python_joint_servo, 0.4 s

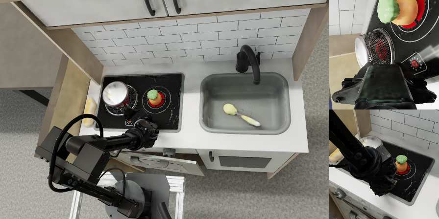R joints -23 5 64 99 53 -65, 245 31 46, 59 59 -55, -41 -37 -83, 36. Camera -9 -250 737, 35 23 -91, 6 -97 -23
arm.servo_j([-0.402, 0.089, 1.119, 1.721, 0.917, -1.131])
arm.gripper.move(0.036)

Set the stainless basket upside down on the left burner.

arm.servo_j([-0.580, -0.222, 1.109, 1.361, 1.017, -0.762])
arm.gripper.move(0.056)
